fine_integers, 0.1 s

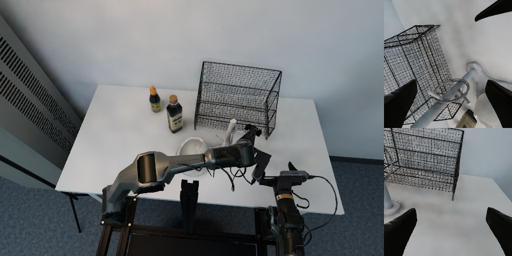R 183 -293 149, 95 -1 -30, 4 -99 13, 100. L 229 -161 215, 56 -21 -80, -71 39 -59, 99. Camera -148 16 939, 51 3 -86, 8 -100 2
18271,-29315,14856,24593,1673,18044,9980,22896,-16128,21482,-13887,22698,-6905,9943

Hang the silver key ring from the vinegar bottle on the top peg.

18275,-29320,14869,24586,1676,18046,9980,22963,-16450,21981,-13937,22638,-7147,9980
